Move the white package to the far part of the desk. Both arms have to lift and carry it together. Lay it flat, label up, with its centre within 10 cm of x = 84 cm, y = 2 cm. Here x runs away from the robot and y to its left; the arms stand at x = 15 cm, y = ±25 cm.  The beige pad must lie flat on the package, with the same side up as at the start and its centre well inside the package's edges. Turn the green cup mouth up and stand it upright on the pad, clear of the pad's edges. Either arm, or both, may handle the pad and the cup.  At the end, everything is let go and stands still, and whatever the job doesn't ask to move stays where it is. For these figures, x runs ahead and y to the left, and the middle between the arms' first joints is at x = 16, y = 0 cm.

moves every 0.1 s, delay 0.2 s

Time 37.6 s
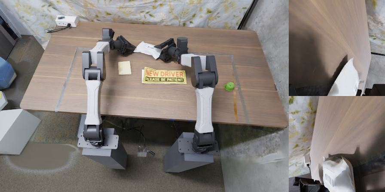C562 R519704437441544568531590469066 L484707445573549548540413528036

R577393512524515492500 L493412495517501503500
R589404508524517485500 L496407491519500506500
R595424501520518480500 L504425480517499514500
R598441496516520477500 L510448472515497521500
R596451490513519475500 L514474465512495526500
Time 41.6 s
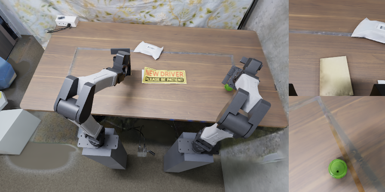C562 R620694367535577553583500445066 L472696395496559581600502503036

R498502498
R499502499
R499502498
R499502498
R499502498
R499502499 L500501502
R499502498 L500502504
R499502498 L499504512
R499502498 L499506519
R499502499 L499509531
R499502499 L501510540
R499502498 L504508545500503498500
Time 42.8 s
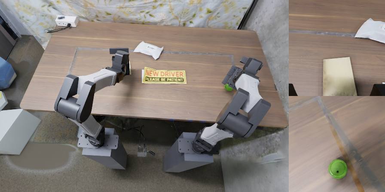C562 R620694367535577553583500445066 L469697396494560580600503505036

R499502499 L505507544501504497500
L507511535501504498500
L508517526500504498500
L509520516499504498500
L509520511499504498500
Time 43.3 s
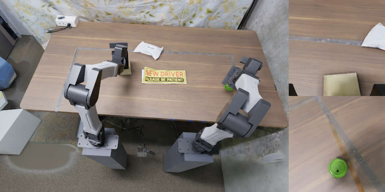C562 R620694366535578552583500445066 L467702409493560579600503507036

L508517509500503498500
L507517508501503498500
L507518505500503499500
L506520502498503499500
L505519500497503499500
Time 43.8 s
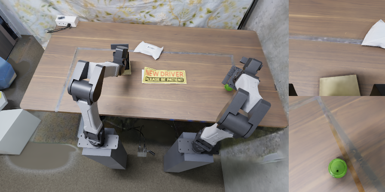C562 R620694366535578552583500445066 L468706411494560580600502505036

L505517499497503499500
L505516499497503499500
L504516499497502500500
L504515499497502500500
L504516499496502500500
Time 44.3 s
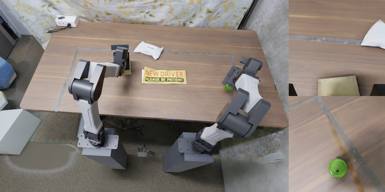C562 R620694366535578552583499445066 L468707412495559580600502505036

L504514498496502500500
L503507499
L503505498
L503505498
L503504498
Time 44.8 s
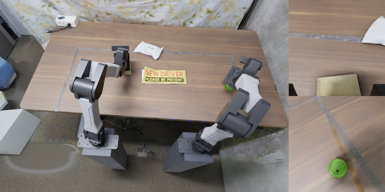C562 R620694366535578552583499445066 L469710412495560580600502504036

L502504498
L501504498
L500504498
L500504497
L500504497
L500504497
L499504497
L499504497
L499503496
L496504495
L492504494
L482504490499498500500
L471504486499497500500
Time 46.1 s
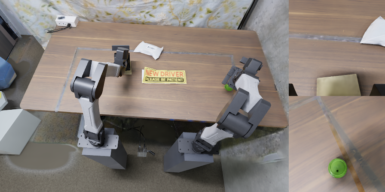C562 R620694366535578552583499445066 L469710413496560580600501504036

L457504481499494501500
L446505476498492502500
L441506473497491503500
L441506471497491503500
L443506469497491503500
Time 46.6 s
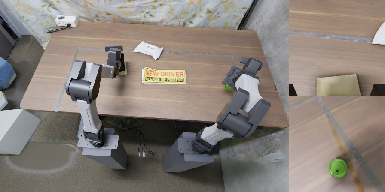C562 R620694366535578552583499445066 L459709411496560580600498506036

L444506468497491502500
L445506467497491502500
L446506466497491502500
L447506464497491502500
L448507463496492502500
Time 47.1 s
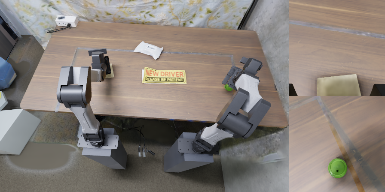C562 R620694366535578552583499445066 L438709404489560580599498515036

L450506462496492502500
L451506462496492502500
L453507460496491502500
L454507459497491502500
L455507457497491502500
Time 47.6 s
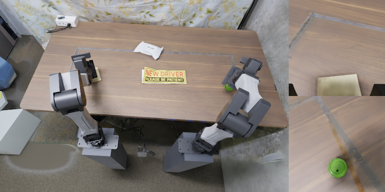C562 R620694366535578552583499445066 L418709396482560578597497524036

L456507455496491502500
L458507454496491502500
L460507453496491501500
L462507452496491501500
L464507451496491501500
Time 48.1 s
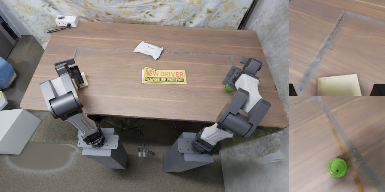C562 R620694366535578552583499445066 L400709385475559577594497533036

L467507450495491500500
L469507449495491500500
L471507447495491500500
L473507446495491500500
L475507445495491499500
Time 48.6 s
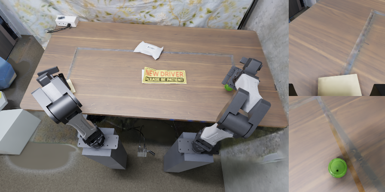C562 R620694366535578552583499445066 L383709372467558574591497542036

L477507446495491499500
L480507449495491499500
L482507452495491499500
L491507465494493499500
L497507476494494499500
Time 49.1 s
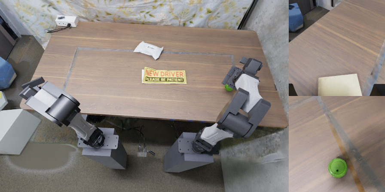C562 R620694366535578552583499445066 L370709356461557572587496550036

L501507484494495499500
L502506486495495498500
L502506486495495498500
L502506487495495498500
L502506487495495498500
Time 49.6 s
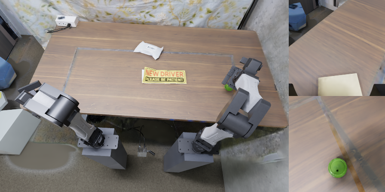C562 R620694366535578552583499445066 L368709352460557571586497551036

L501506488496495498500
L501506490496495498500
L501506492497496499500
L501506494498497499500
L501505496
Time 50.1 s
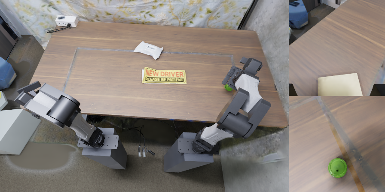C562 R620694366535578552583499445067 L368709350459559569585498552036

L502505497
L502505497
L502505497
L502505497
L502505497
L502505497
L502505497
L502505497
L502505497
L497505491499498499500
L493505484499497499500
L492505484499497499500
L495505487
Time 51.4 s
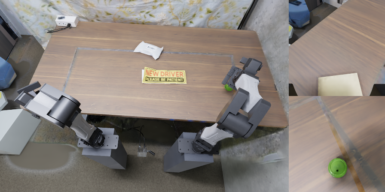C562 R620694366535578552583499445067 L367709348457560568584498554036

L498503496
L498501501501502500500
L493494506503503504500
L488487509505503507500
L482477513507504512500
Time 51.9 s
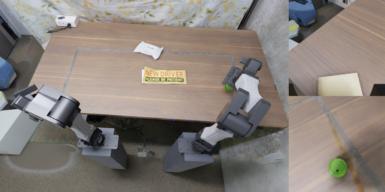C562 R620694366535578552583499445067 L365709344454560566582499557036

L476467518509505517500
L477456517510505516500
L477446517510505515500
L483439508516501507500
L487433502522496500500
L491442496528492493500
L496455497532491488500
L501466498535492485500
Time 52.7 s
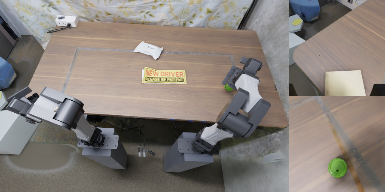C562 R620694366535578552583499445067 L364705338452561563575491566036

L504470499536492484500
L507471499537493484500
L510473499538493483500
L509472498539493484500
L509470497539493485500
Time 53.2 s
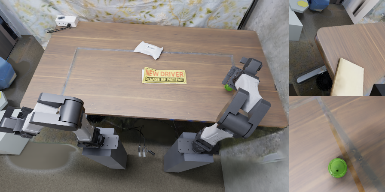C562 R620694366535578552583499445067 L368703327453557567544449574036

L507465497538492487500
L506462495538492488500
L505463495538492489500
L504466494538491489500
L499476501531495495500
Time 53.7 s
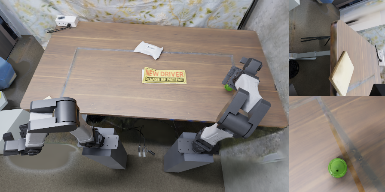C562 R620694366535578552583499445067 L375702319453546575500415553036

L491483506524498502500
L480488509515501511500
L474489510508503518500
L473485509504505523500
L473481508501506525500
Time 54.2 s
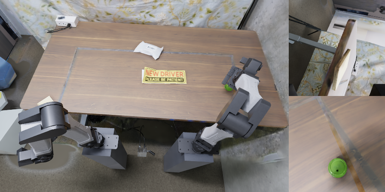C562 R620694366535578552583499445067 L380706319451537579465409522036

L476477504500506525500
L479476503500506523500
L483477502500506522500
L485478503500507520500
L486479503500507520500
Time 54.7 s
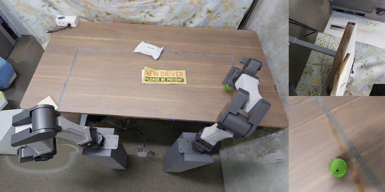C562 R620694366535578552583499445067 L377707321449534579468407519036

L487479503500507520500
L487479502500506519500
L487480501500505518500
L488483499499504516500
L489487498498503514500
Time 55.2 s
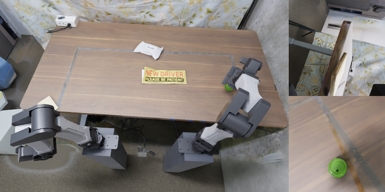C562 R620694366535578552583499445067 L376706322450531581472406519036

L491491498498502511500
L494495498498501508500
L496498499498500505500
L498500499498500502500
hold
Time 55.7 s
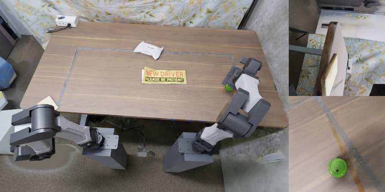C562 R620694366535578552583499445067 L374702322450525583484403519036

hold
hold
hold
hold
L500503499
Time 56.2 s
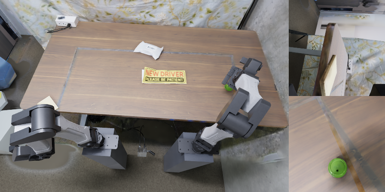C562 R620694366535578552583499445067 L373702321449524583486403520036

L499505499
L497510497
L497516495
L495522495
L493524495
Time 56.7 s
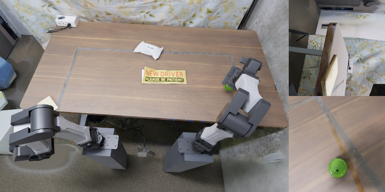C562 R620694366535578552583499445067 L373703321450525583485403520036

L488518500499499504500
L485510504498499505500
L484503508498498505500
L482500510499498504500
L483501509499496502500
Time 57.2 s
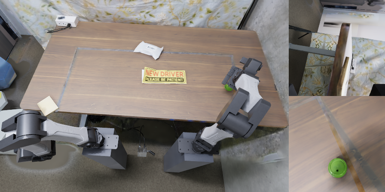C562 R620694366535578552583499445067 L372711322452526584483403520036

L484502508499496501500
L486501505500495501500
L488501502500496501500
L491501499500496500500
L492501498500496500500
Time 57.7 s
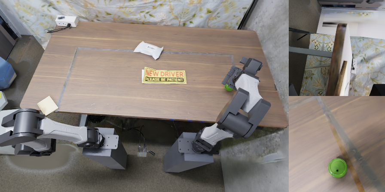C562 R620694366535578552583499445067 L369711327452525584486403521036

L494501498500496500500
L495501499500497499500
L496502499500497499500
L498502499
L498502499
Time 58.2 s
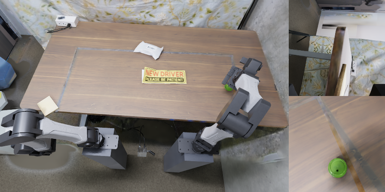C562 R620694366535578552583499445067 L367710327450525583486403521036

hold
hold
hold
hold
L502500500500500500464
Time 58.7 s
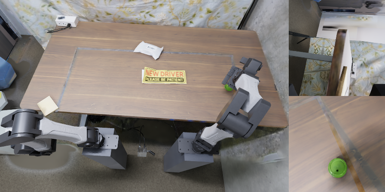C562 R620694366535578552583499445067 L366711327449525582486403520036

L502501500500500500464
L502501500500500500478
L502501500
L502501500
L502501500
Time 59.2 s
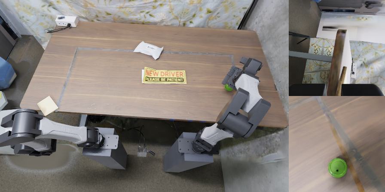C562 R620694366535578552583499445067 L366711327448525582486403520000

L502501500
L502501500
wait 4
L500499500500500500536
L500500500500501500536
L500500500500500500529
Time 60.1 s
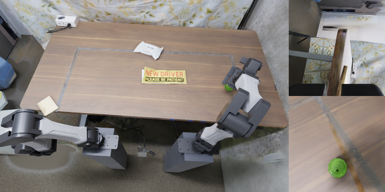C562 R620694366535578552583499445067 L366711327449525582485403520003

L500499500500500500507
hold
hold
hold
hold
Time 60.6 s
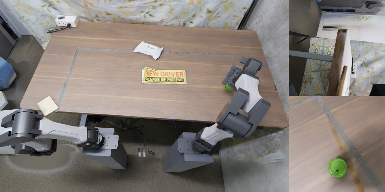C562 R620694366535578552583499445067 L366711327449525582485403520036

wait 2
L501500502
L501500504
L503500508
L504500511
L504500513
L502500512
L499500508
L498501506
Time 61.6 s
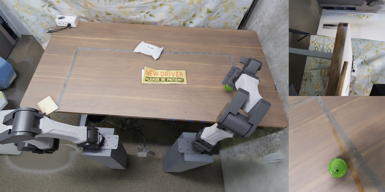C562 R620694366535578552583499445067 L369711330450525583485403521036

L497501503
L498501502
L498501501
hold
L499501501
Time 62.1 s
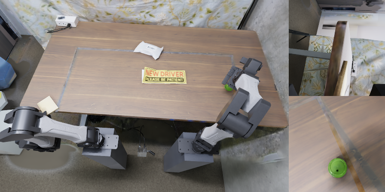C562 R620694366535578552583499445067 L369711332449525582486403521036

L499501501
hold
hold
hold
hold
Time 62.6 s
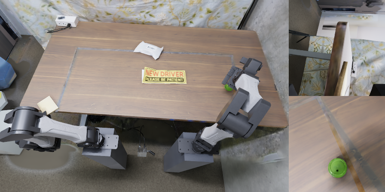C562 R620694366535578552583499445067 L369711332449525582486403521036

hold
L500500500500501500464
L500501500500501500464
L500501500500501500478
L500501500500501499492
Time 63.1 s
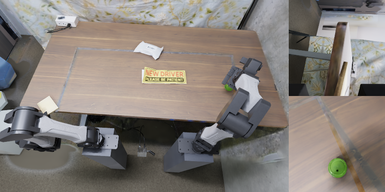C562 R620694366535578552583499445067 L369711332448525582486403520015

L500501500500501499492
L500501500500501499492
hold
hold
hold
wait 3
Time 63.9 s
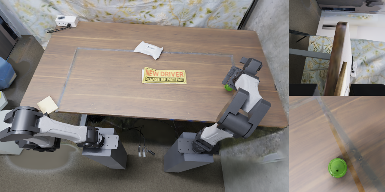C562 R620694366535578552583499445067 L369711332449525582485403520008

hold
hold
L501496500
L501491500
L501477500
L500463500
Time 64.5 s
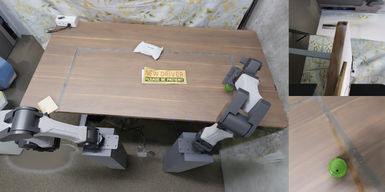C562 R620694366535578552583499445067 L369711332450525583485403520008

L501449502
L502445504500500501495
L508452523500505499495
L511460541500509498495
L514474559499514498495
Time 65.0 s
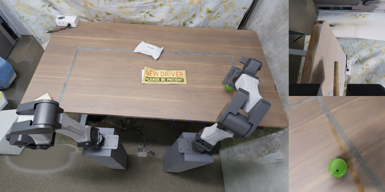C562 R620694366535578552583499445067 L369695333450525583487403521005

L515483567499515497495
L515487568500514498495
L514486568501513500495
L517488566501512500495
L521488566501512500495
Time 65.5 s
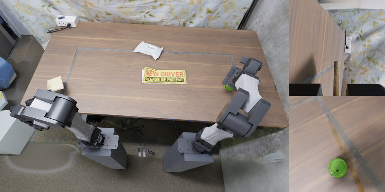C562 R620694366535578552583499445067 L380688359475528593492404527005

L527486564502512501495
L531486562503511501495
L536487559503510500495
L539486557504510500495
L542484555505510501495
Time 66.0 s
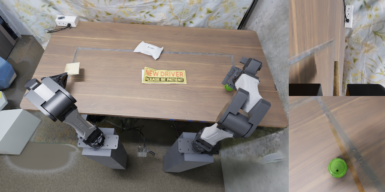C562 R620694366535578552583499445067 L397688384499531595499405531005

L544482553506510501495
L548481550506509501495
L551480547507509501495
L555479543507509500495
L557479540507509499495
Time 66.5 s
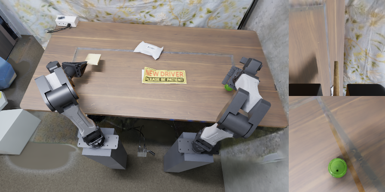C562 R620694366535578552583499445067 L422687403521532592505405531005

L559479536508509499495
L561479533508508498495
L563480529508508498495
L564478528508508497495
L565476528509508497495
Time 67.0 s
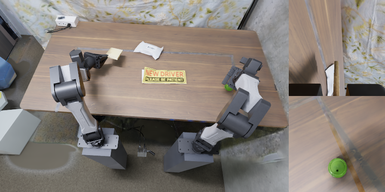C562 R620694366535578552583499445067 L451686414539532586511405530005

L566476528509508496495
L562481529509506496495
L558486530508505496495
L542494531508502496495
L529499532508499496495
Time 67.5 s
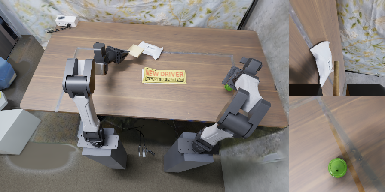C562 R620694366535578552583499445067 L481685420555530578516405526005

L513498528507497495495
L506493524508496495495
L500484519509496495495
L500477515510497495495
L501475513510497495495
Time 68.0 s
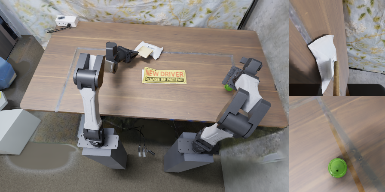C562 R620694366535578552583499445067 L492693426557532576517405527005

L501476512509498495495
L501477511509498496495
L501478511508498496495
L501480509508498496495
L501485507506499497495
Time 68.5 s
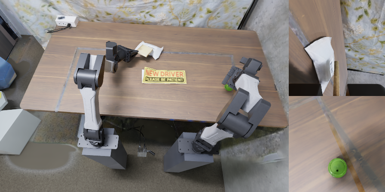C562 R620694366535578552583499445067 L492692427557530577516405525005

L501490504505499498495
L501495502503500499495
L501498500
hold
L500502499
